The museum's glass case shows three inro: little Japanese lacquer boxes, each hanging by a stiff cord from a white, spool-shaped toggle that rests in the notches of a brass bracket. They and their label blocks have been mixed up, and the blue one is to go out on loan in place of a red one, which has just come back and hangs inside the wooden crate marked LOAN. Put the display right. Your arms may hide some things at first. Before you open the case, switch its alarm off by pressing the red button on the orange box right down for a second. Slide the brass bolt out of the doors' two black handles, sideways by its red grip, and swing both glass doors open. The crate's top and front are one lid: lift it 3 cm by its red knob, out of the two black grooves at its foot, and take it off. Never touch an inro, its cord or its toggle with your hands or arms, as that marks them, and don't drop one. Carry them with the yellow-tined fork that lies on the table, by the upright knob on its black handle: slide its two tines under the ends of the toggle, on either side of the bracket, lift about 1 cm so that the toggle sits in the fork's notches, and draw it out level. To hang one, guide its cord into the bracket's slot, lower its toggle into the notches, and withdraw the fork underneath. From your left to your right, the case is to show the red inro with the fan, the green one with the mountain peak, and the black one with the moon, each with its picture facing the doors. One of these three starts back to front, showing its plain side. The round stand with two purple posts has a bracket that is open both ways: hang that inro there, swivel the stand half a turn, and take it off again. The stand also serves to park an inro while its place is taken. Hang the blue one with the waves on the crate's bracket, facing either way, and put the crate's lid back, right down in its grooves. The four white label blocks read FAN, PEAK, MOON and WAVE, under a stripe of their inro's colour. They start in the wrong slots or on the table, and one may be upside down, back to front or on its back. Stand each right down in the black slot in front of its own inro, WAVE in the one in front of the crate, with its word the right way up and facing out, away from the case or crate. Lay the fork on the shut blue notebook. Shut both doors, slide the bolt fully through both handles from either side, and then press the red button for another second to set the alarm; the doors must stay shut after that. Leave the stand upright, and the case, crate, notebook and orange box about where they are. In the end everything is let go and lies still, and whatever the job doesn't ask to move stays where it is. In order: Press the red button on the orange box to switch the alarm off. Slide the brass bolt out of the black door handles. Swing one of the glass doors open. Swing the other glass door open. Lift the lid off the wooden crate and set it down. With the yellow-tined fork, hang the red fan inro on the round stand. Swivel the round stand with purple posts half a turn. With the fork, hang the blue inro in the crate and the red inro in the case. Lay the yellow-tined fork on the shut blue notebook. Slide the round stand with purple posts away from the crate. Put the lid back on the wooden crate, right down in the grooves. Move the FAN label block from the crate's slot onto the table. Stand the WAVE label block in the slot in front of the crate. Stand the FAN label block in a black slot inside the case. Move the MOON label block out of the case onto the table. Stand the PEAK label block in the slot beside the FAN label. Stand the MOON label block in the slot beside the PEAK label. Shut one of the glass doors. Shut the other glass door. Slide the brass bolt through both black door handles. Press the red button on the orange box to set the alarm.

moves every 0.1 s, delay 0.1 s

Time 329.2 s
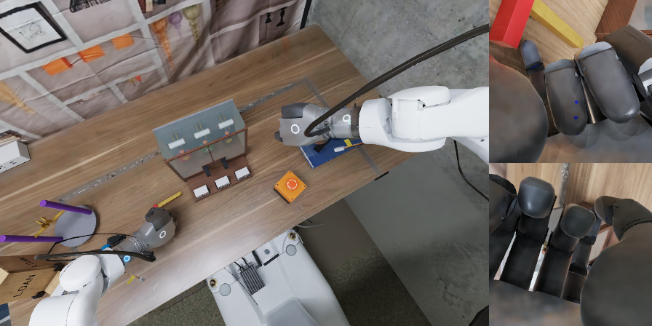C571 R533631319514582556597500476000e634591260 L432688271454565561583506555032e434612155

L497505504
L499504503500500500491
L501504501500500500491
L502504500500500500488
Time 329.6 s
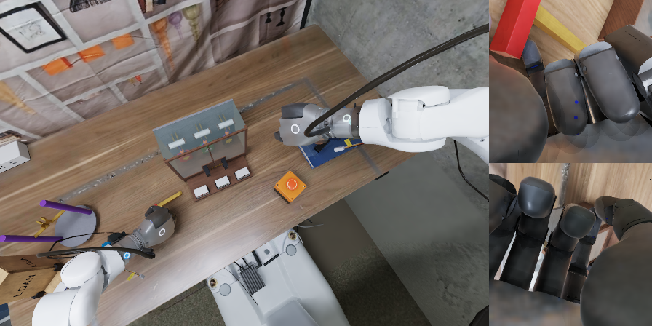C571 R533631319514582556597500476000e634591260 L431689272454565561583506555028e435612157

L502504499500500500492
L501504499500500500481
L501503499500500500485
L500502499499500500491
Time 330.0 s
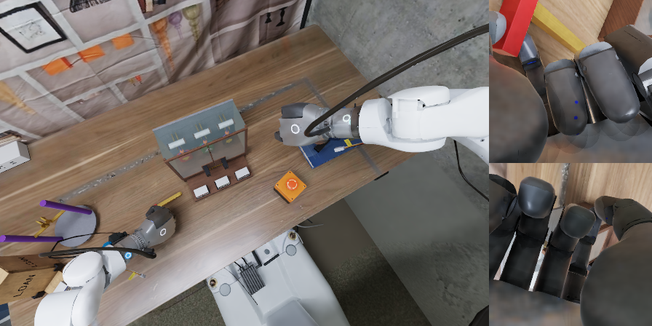C571 R533631319514582556597500476000e634591260 L431690273454564562583506555012e435612157

L501502499499500500491
L501503499499500500491
L501502499
L500502499
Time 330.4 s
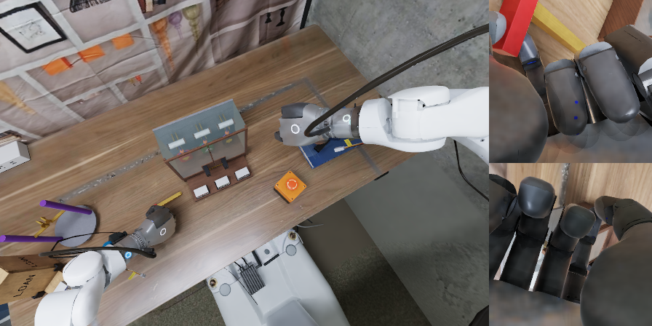C571 R533631319514582556597500476000e634591260 L432690273454564562583506555012e435612157

L500502499
L500502499
L500502498
L500502498
L500502498
L500502498
L501488499
L502474500
L516466512501505498491
L528462526502510496491
L533463536504512496491
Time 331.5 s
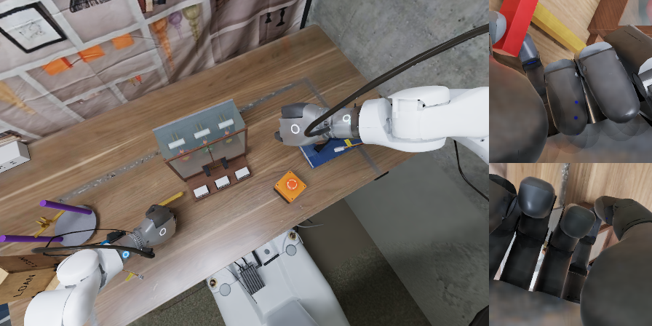C571 R533631319514582556597500476000e634591260 L436683273458567562585506552012e434610159

L529467540505511497491
L518479527504505499491
L510488515e497493510
L506495506e497493504
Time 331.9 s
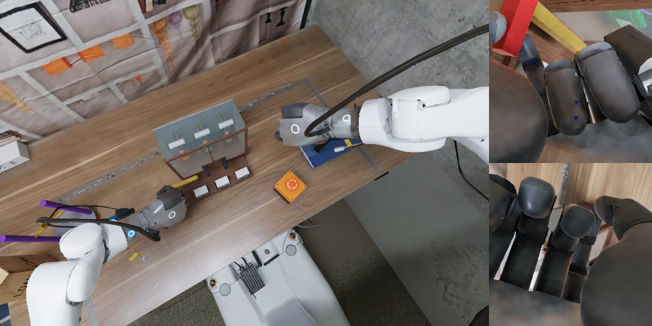C571 R533631319514582556597500476000e634591260 L446674285468565568591501542012e434608169

L506495506
L507494507
L508494507
L506494505
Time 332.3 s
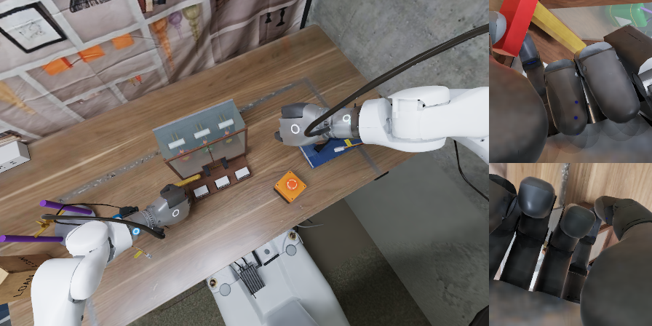C571 R533631319514582556597500476000e634591260 L448674286467565568591502542012e433607170

L503494504
L501494504
L501494503
L500494503
L500495503
L500496503
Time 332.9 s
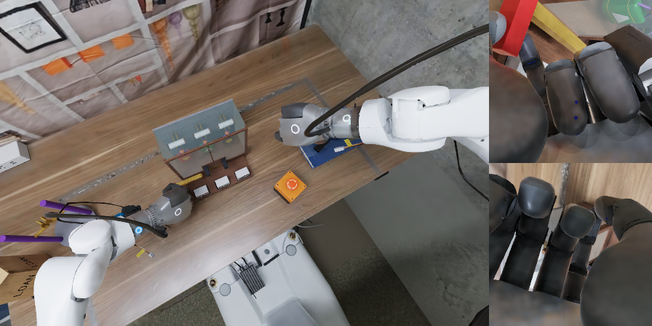C571 R533631319514582556597500476000e634591260 L449674286467565568591501542012e434608170

L500496502
L500497501
hold
hold
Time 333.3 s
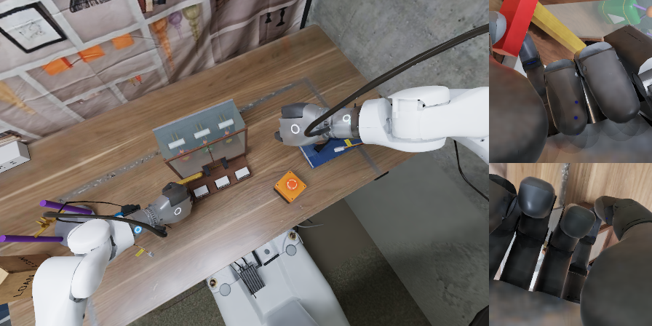C571 R533631319514582556597500476000e634591260 L449673287468565569591501542012e434608170

hold
L502499501
L505498501499500499491
L506498501
L507499502
L507501502
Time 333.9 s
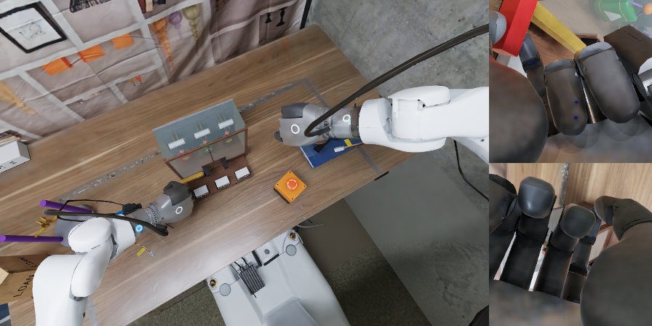C571 R533631319514582556597500476000e634591260 L450672287468565568591500542012e434608171

L507501502
L507501502
L508502502
L508501502
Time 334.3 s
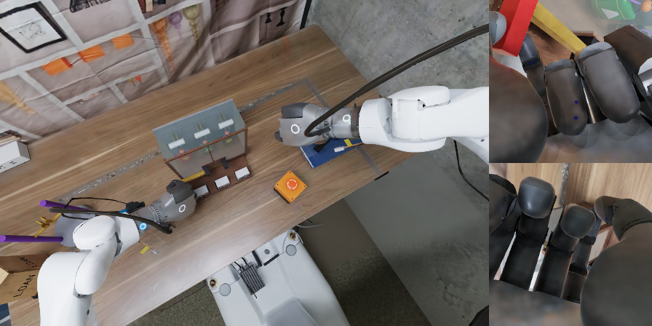C571 R533631319514582556597500476000e634591260 L452672289468565568591500542012e434608172

L508501502
L509501502
L508501502
L508501502
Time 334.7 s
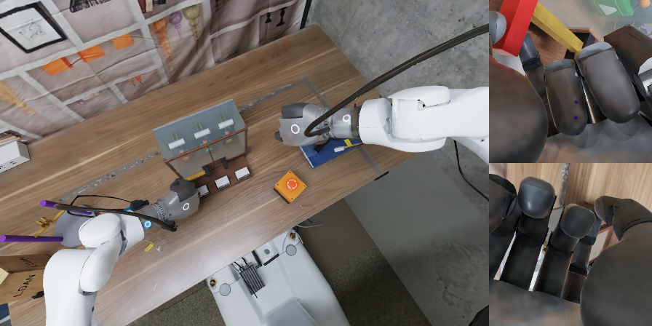C571 R533631319514582556597500476000e634591260 L455672290468565568591501542012e435609173

L509501502
L509501502
L508501502
L509501502
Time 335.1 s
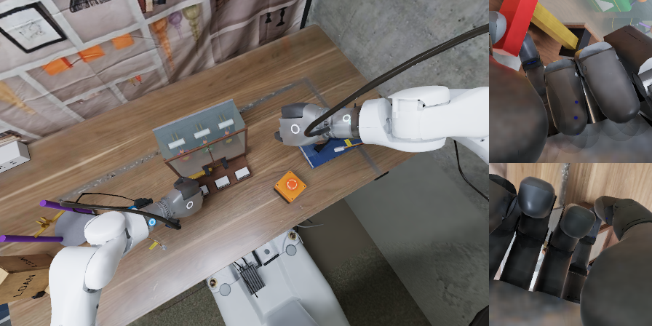C571 R533631319514582556597500476000e634591260 L457672291468565568591500542012e436609174

L508501502
L508501502
L509501503
L508501502
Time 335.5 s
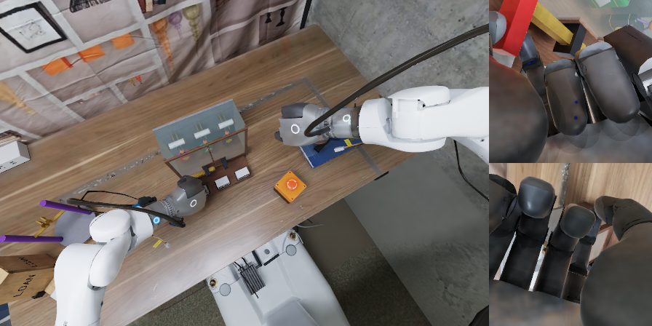C571 R533631319514582556597500476000e634591260 L459672292468565568591500542012e437610175

L508501502
L508502502
L508502502
L508501502
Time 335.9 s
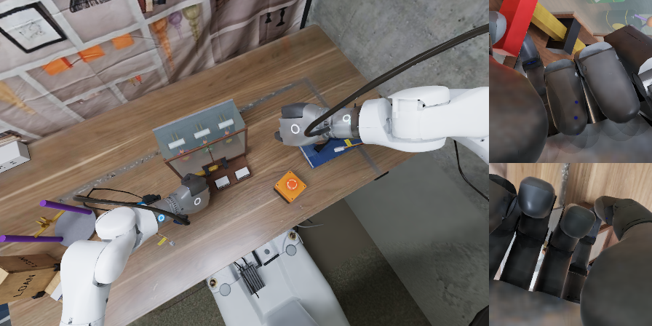C571 R533631319514582556597500476000e634591260 L462672293468565569591500542012e438611176

L508501502
L508501502
L508501502
L508501502
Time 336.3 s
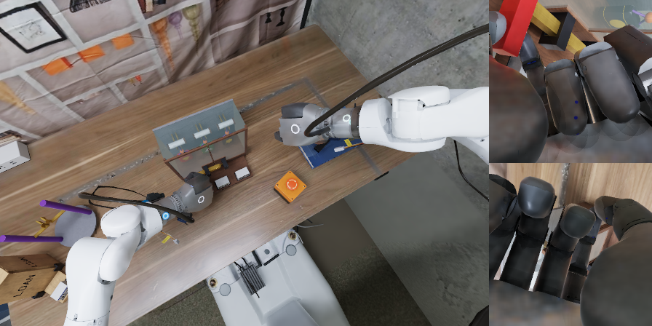C571 R533631319514582556597500476000e634591260 L464672294468565568591500542012e439611177

L508501502
L508501502
L508501502
L508502502
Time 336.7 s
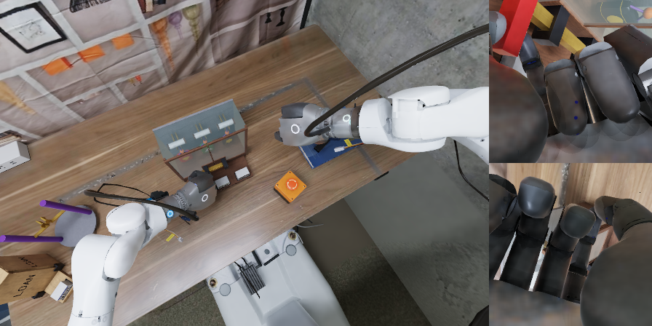C571 R533631319514582556597500476000e634591260 L466672295468565568591500542012e440612179

L508502502
L508501503
L506501502
L506502503
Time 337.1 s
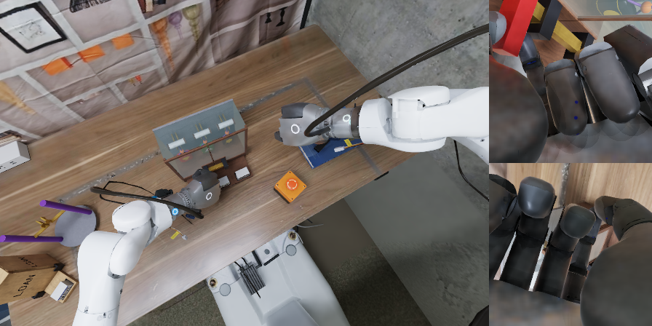C571 R533631319514582556597500476000e634591260 L469672296468565569591500542012e441612180

L507502503
L507501503
L504501501
hold
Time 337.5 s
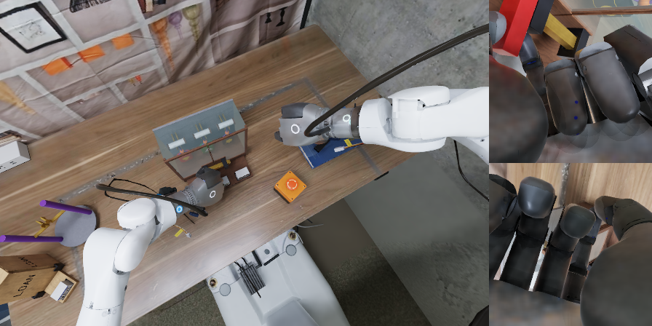C571 R533631319514582556597500476000e634591260 L471672298468565569591500542012e442613181

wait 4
L500498501500499500523
L499496501500499500523
L499496501500500500516
L498499499
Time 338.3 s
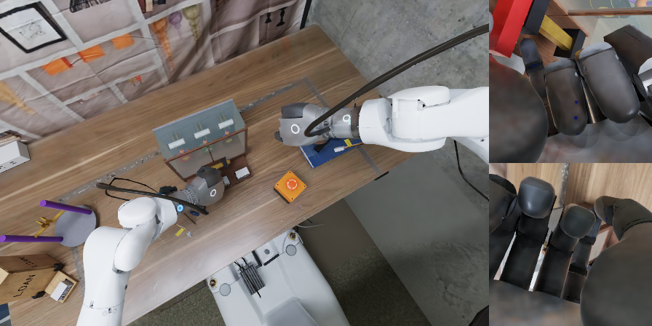C571 R533631319514582556597500476000e634591260 L471671298468565568590500543028e442613182

L498501499
L499502498
L499502498
L498502498
L499502498
L499501499
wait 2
R502511490498502501500 L503494492
R504522480496505502500 L506487485
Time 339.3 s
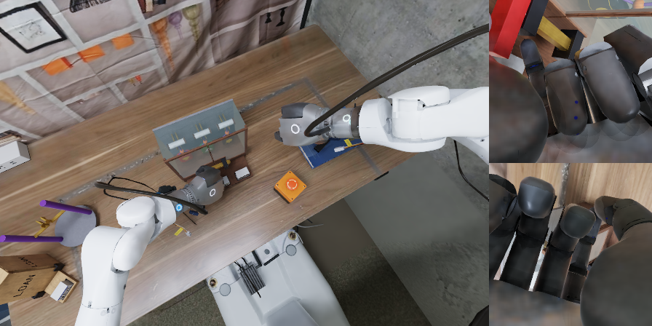C571 R533631319514582556597500475000e634592259 L471671298468566568590500543029e442613181

R506528475495506502500 L509483484
R506529474495506501500 L503480484501498500500
R506529474495507501500e510517480 L497478482501497500500
R506528475496506501500e508520480 L493478482501496500500e488494482
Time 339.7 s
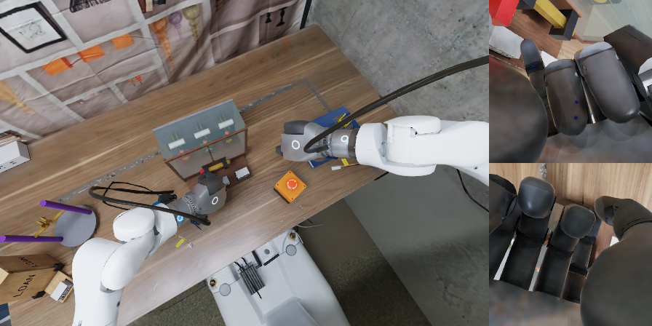C571 R535640310517585550594501466000e639594253 L473665291467566567590500544029e440613176

R505528474495506502500 L487477482501494500500e485490480
R505527475495506502500 L479477481500493501500
R506527475495506502500 L477475481500492501500
R504519483497504501500 L484482488501495501500
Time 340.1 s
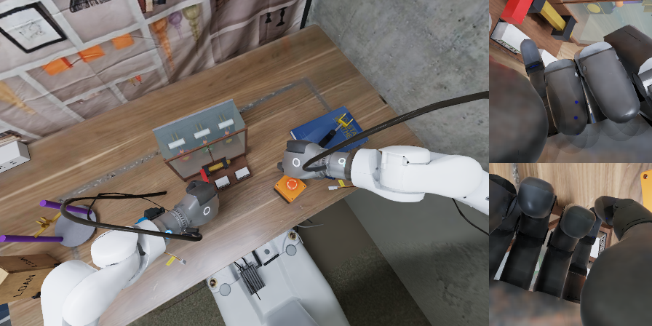C571 R537651302519588543591501458000e643600246 L468656283462567564586500551029e435611168

R503518485497503501500 L485482488501495500500e486485481
R502519486498504501500 L483480482500493500500e483479477
R503524483497504501500 L475477481501492502500
R501517487497502501500 L485483488501495501500
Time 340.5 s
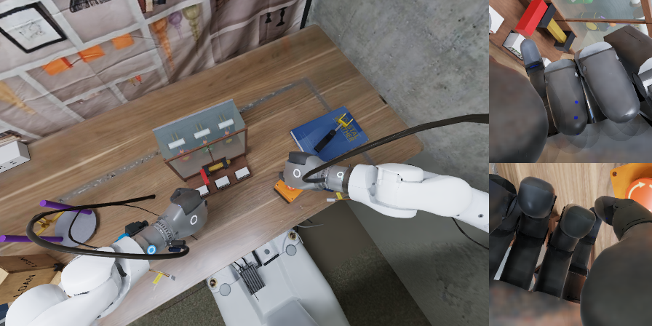C571 R539658296520590539588501453000e645603241 L461649276456567560581500559029e431606161

R501517493 L486483488501494500500
R499517499 L483479483500493500500e489479477
R500522498 L476475481501492501500e487473473
R500516498 L483482488501494501500
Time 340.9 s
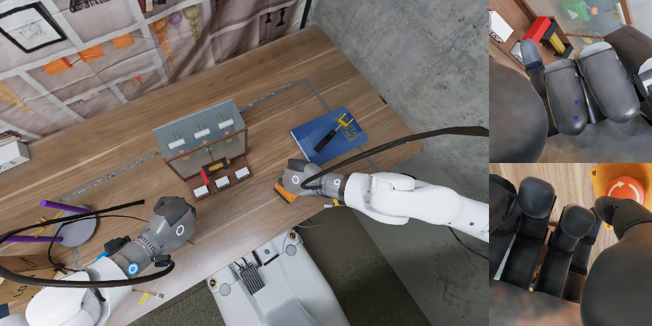C571 R539664294520590538588501452000e645606239 L455642269451567556576500565029e428600153

R501508498 L486484487500495500500
R500503500 L484481483500494500500
L476475481501491501500
L485482487501494501500
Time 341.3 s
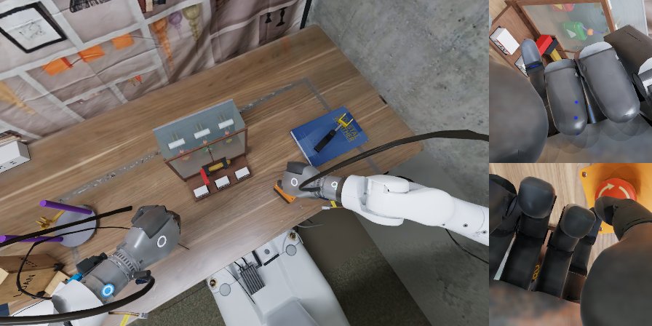C571 R539667294520591537588500452000e645607238 L448634263447567552570500572029e425593145

L485483487500495501500
L483480483500493500500
L476475481501491501500e504492480
L484483487501494501500e505508491
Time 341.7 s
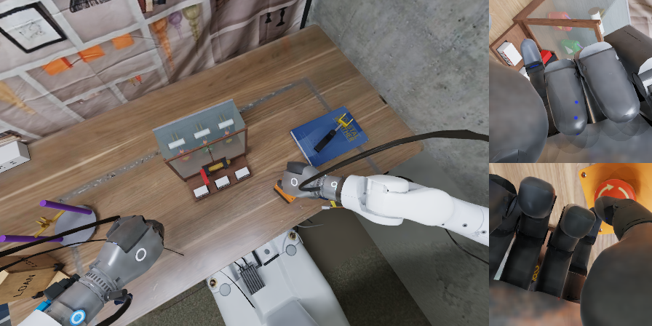C571 R539667294520591537588500452000e645607238 L442627256442567546563501578029e425586137

L486483487501495500500
L482478483500493499500
L477475481500492500500e504500488
L482482487501494501500e504509495
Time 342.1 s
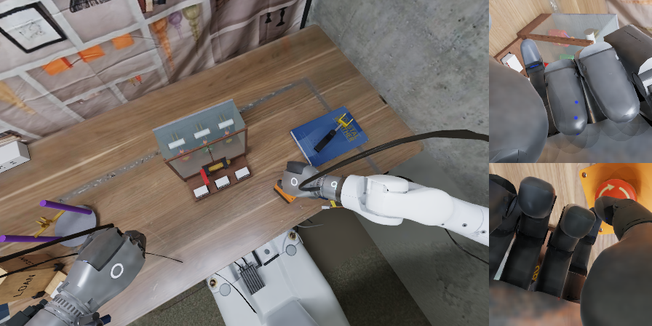C571 R539667294520591537588500452000e645607238 L436620249439568541556501583029e427585132

L487486490501495500500
L489487490500496500500
L488487490500496500500
L490489492501496500500e502504497
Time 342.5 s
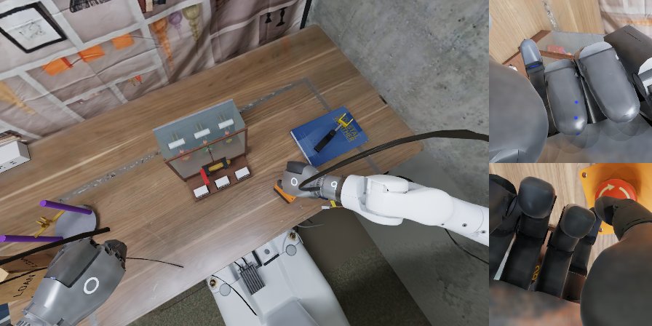C571 R539667294520591537588500452000e645607238 L431614245436567537551501586030e428586130

L491492493501497500500e502506499
L494494495500498500500
L495494496500498500500
L495494496
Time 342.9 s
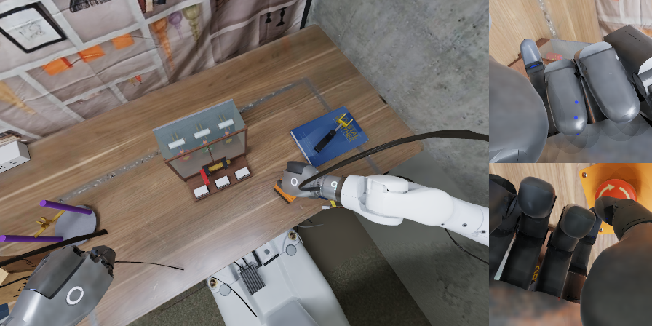C571 R539667294520591537588500452000e645607238 L428612242435567535548501588030e428587129

L495495496500498499500
L495495495500497499500
L496496497e501504501
L498498499e500505502
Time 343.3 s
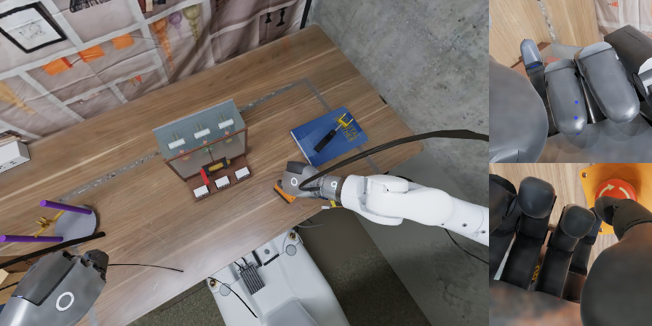C571 R539667294520591537588500452000e645607238 L427610241434567533546501589030e428586128

hold
hold
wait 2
R500504499
R500509499
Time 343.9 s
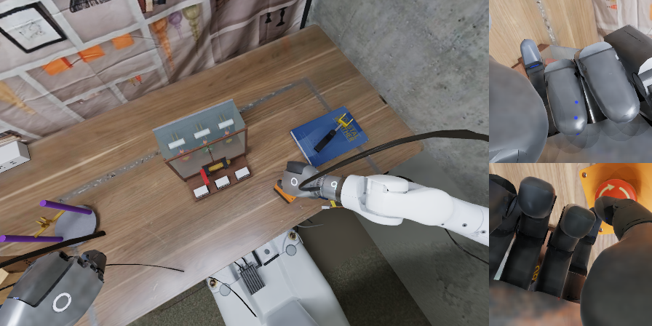C571 R539667294520591537588500452000e645607238 L426609240434567533545500589030e428587128

R500510499
R501511498
R501511499
R501512498
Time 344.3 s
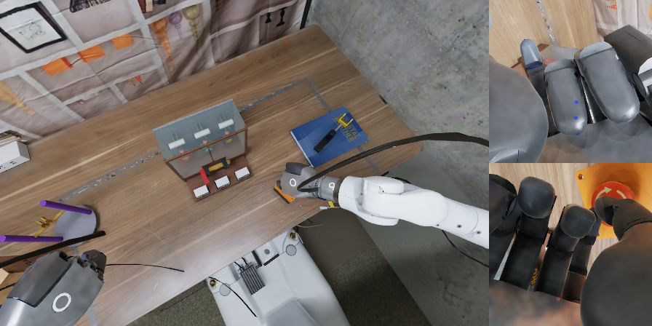C571 R539671294520590538588501452000e644608237 L426609240434567533545500589030e428587128

R501510498
R502507498
R502505498
R503505498
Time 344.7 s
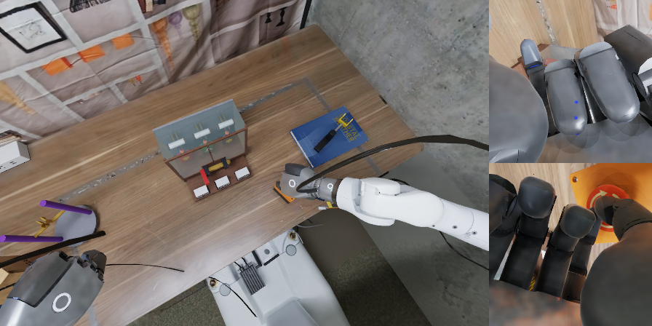C571 R538673294520590538588501452000e644609237 L426609240434567533545500589030e428587128

R503505498
R504506498
R504506498
R504506498
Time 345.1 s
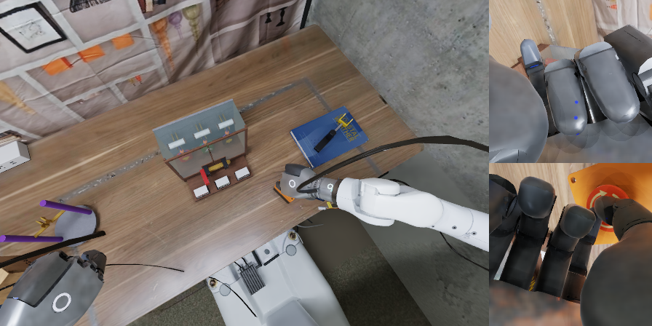C571 R539674294519591538588502452000e645609236 L426609240434567533545500589030e428587128

R504505498
R504505498
R504505498
R504505498
R504505498
R504505498
R504505498
R504505498
R504505498
R504505498
R504505498
R504505498
R500500500500500500500
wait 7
R500497501
R498492503
R498480503
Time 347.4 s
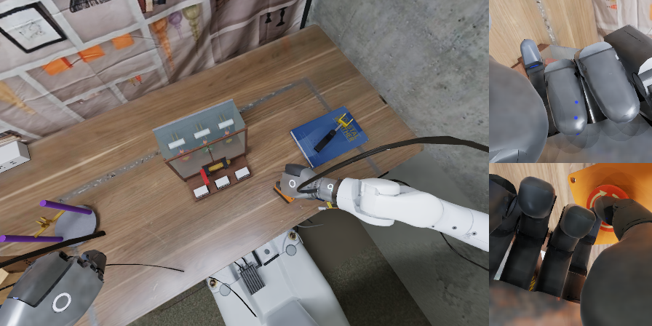C571 R538673294519591538588502452000e645609237 L426609240434567533545500589030e428587128

R499469502
R499455501501499500529
R499446501502499501529
R499440502503499501540
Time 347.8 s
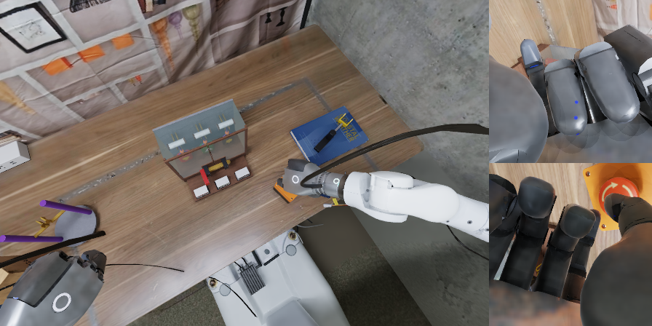C571 R539662294520591536588500452017e645605239 L426609240434567533545500589030e428587128

R500439501502500500534
R499460502502500500522
R497481504503499501508
R499496501
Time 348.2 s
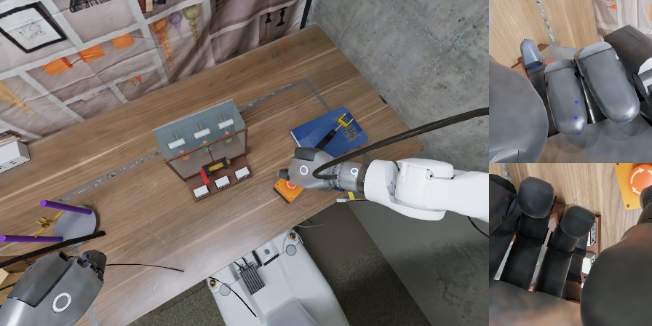C571 R539645294520591537588501452057e646599243 L426609240434567533545500589030e428587128

R499498500
hold
hold
hold
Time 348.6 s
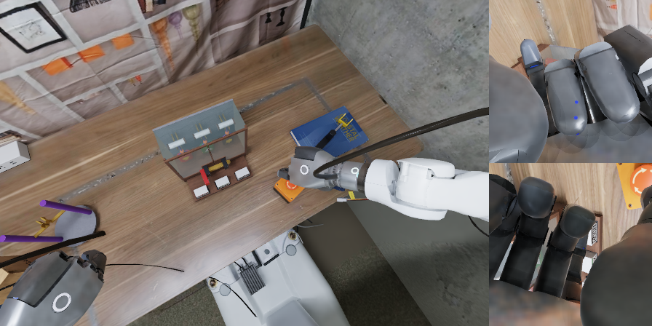C571 R539644294519591538588501452057e646599243 L426609240434567533545500589030e428587128

hold
hold
hold
hold
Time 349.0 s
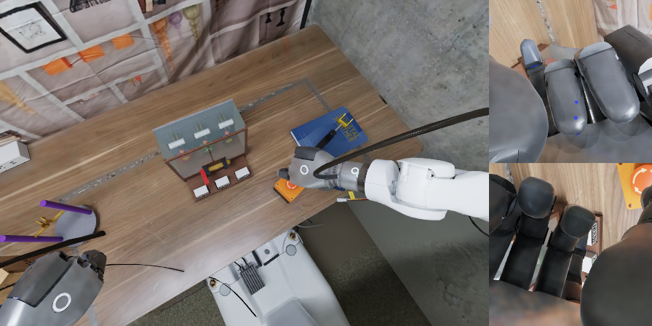C571 R539644294519591538588501452057e646599243 L426609240434567533545500589030e428587128

hold
hold
hold
hold
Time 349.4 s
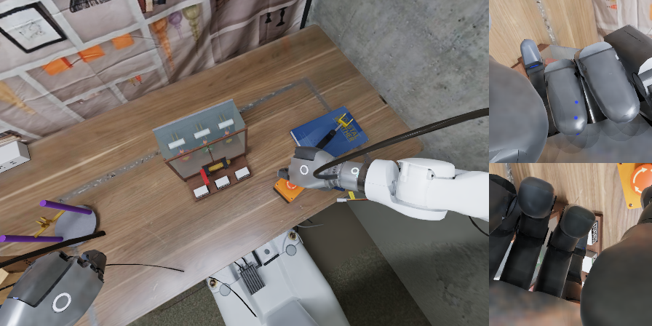C571 R539644294519591538588501452057e646599243 L426609240434567533545500589030e428587128

hold
hold
hold
hold
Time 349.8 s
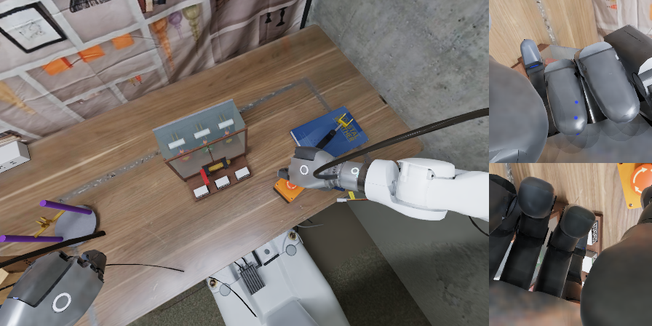C571 R539644294519591538588501452057e646599243 L426609240434567533545500589030e428587128

done
